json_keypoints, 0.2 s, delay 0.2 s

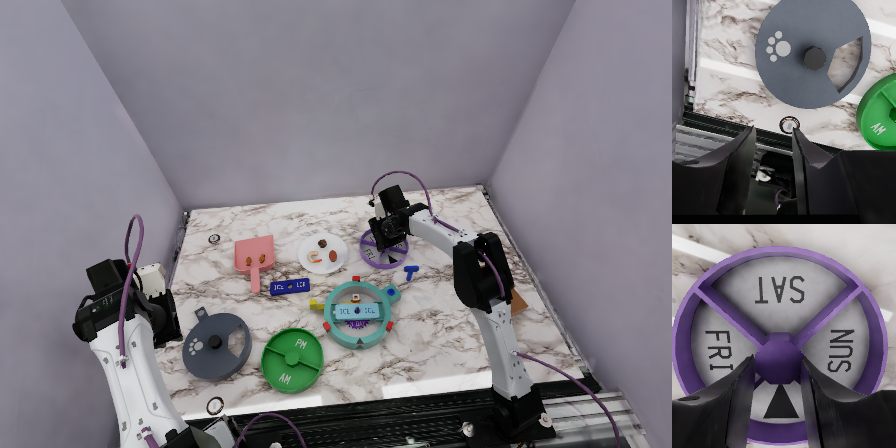R 526 -124 32, 48 19 -86, 37 -93 0, 36. L 205 415 204, 40 12 -91, 28 -96 0, 29. Camera -100 73 882, 65 -4 -76, -9 -100 -2
{"right": {"points": [468.3, -147.2, 134.8, 515.4, -98.2, 32.0, 535.9, -150.3, 31.8]}, "left": {"points": [156.8, 400.6, 313.4, 211.7, 391.3, 204.3, 198.0, 438.6, 204.5]}}

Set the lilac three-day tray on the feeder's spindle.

{"right": {"points": [463.2, -143.0, 176.9, 514.8, -100.8, 74.8, 529.9, -141.4, 74.9]}, "left": {"points": [156.8, 400.6, 313.4, 211.8, 391.2, 204.4, 198.1, 438.8, 204.6]}}
